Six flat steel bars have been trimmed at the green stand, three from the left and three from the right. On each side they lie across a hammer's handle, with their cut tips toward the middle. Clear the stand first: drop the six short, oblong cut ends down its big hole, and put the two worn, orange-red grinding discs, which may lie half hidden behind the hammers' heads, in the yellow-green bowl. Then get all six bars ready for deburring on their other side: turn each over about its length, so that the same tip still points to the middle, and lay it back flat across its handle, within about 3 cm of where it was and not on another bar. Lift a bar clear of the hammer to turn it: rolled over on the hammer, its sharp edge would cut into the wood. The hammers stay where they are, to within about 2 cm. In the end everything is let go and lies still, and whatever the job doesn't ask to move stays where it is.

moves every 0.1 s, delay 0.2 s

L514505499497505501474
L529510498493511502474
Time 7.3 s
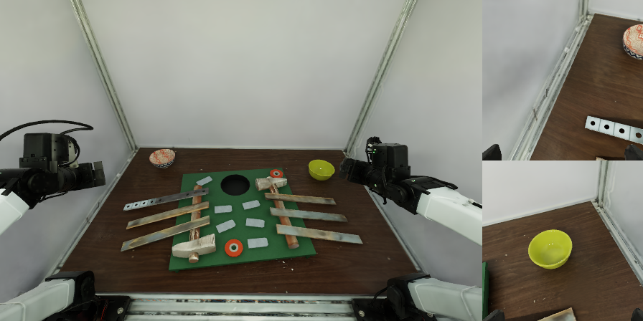C538 R600612384511551585597511480088 L384607360464562570591508540089

L533511497492512502482
L535513495490513503500
L533514494490511504500
L528511495492509504500
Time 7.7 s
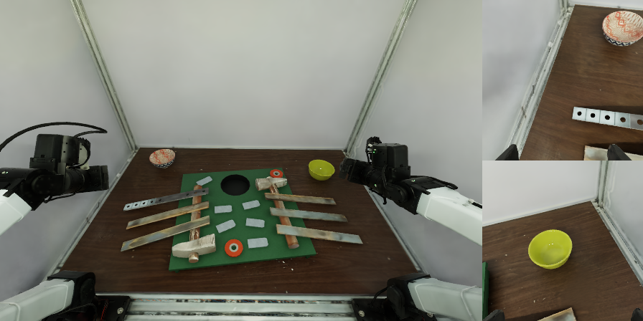C538 R600612384511551585597511480088 L394610360474566570596511526063

L531509495492510504500
L531508495492510504500
L528506496493509504500
L530504497493510504500
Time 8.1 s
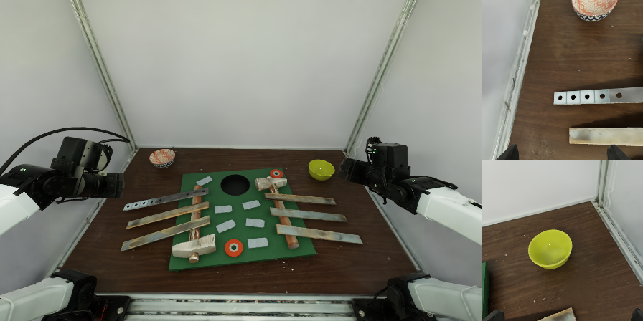C538 R600612384511551585597511480088 L406616359482573566598516509063

L532501499494510503500
L530497500496510503500
L533499500495511503500
L534500499494512503500
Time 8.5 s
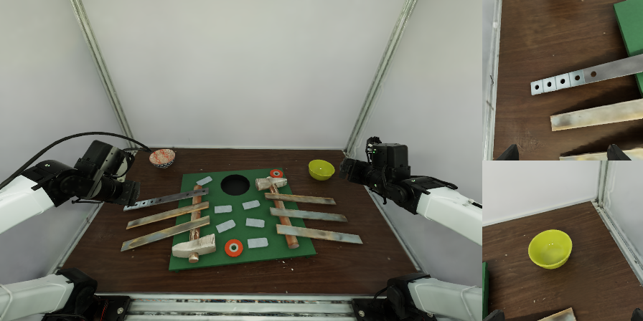C538 R600612384511551585597511480088 L418621357489580559598519492063

L532498500495510502500
L535500500494512501500
L538502499493513501500
L536500499494512500500
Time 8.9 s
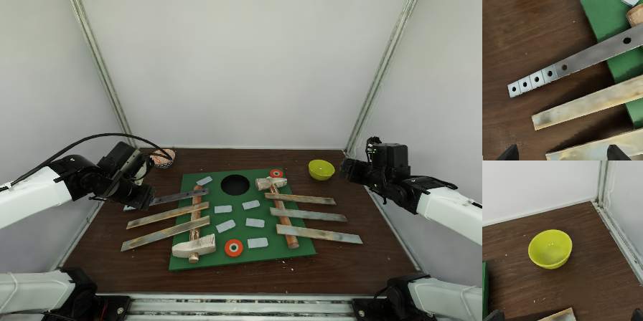C538 R600612384511551585597511480088 L427624356493584554595522478063

L540502499493514501500
L542503498492515501500
L539501498493514500500
L541503498493516501500
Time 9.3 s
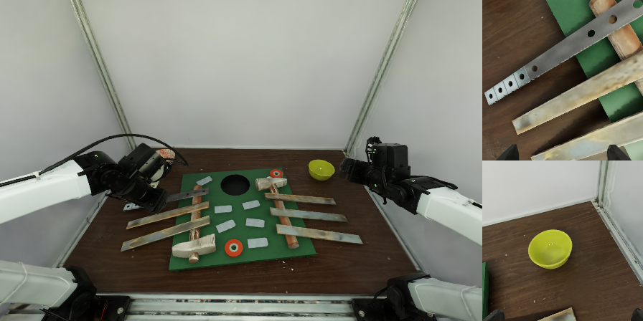C538 R600612384511551585597511480088 L438628356498588547591521464063

L542503496492517501500
L539501498493516501500
L542503497492517501500
L542504496491518501500
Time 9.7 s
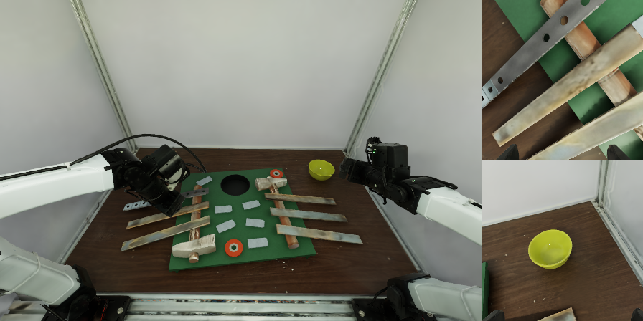C538 R600612384511551585597511480088 L450632355502592539584519450063

L539502496492516501500
L541504495492517501500
L542505494491518502500
L538503494492517501500
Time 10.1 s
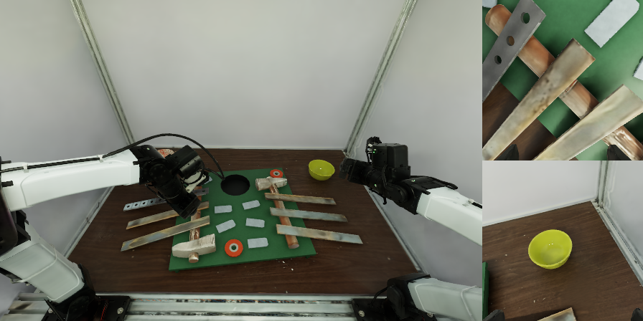C538 R600612384511551585597511480088 L461635355506595530576515437063

L541504494491518502500
L537504492491517502500
L537503493491517502500
L526502493493513501500
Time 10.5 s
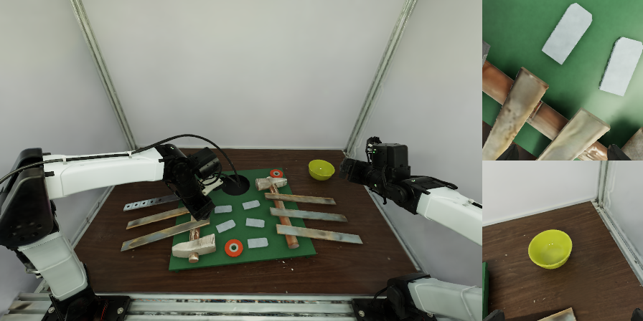C538 R600612384511551585597511480088 L473638355507598521565511425063

L520501492494511501500
L517499492494510501500
L519498494495510501500
L519499494495509501500
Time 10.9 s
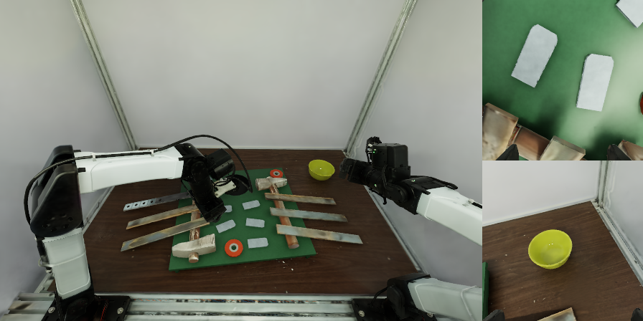C538 R600612384511551585597511480088 L480641354508599514558508419063

L515499493496508501500
L513498493496507501500
L512497494496507501500
L513497494496507501500
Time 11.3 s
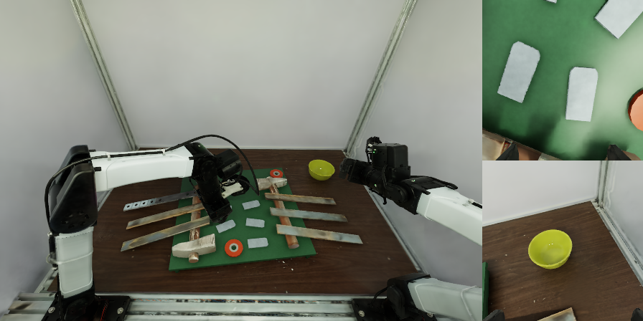C538 R600612384511551585597511480088 L485642354507599511553505415063

L512498494496507501500
L509498494497506501500
L506497494498504500500
L504495495498503500500
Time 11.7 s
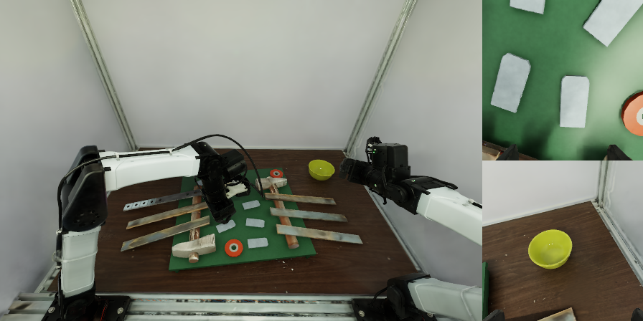C538 R600612384511551585597511480088 L487643354507599508549503413063

L504495495
L504495495
L504495496
L504496496
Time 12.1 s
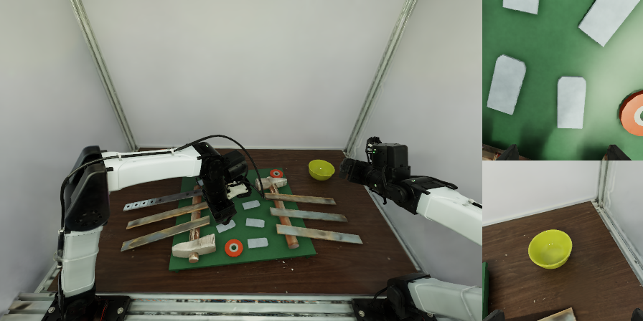C538 R600612384511551585597511480088 L487643353507600507549503413063

L502498497
L500500498
hold
hold
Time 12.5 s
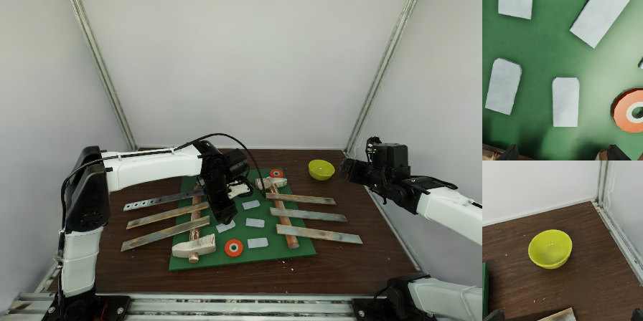C538 R600612384511551585597511480088 L489642352507600506547502412063

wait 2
L503512502
L506521503
L507528503
L505531502
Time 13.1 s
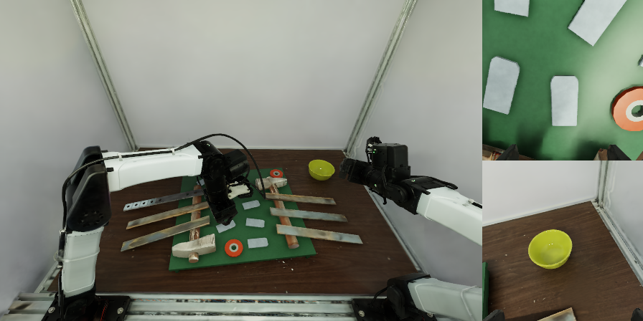C538 R600612384511551585597511480088 L489643352507600506547502412063

L502529500
L502524500
L502520501
L502516500
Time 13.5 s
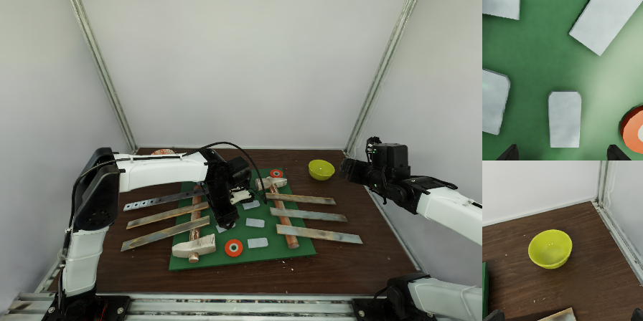C538 R600612384511551585597511480088 L490650353507600505547502411063

L501516500
L500516499
L499518498
L498519498
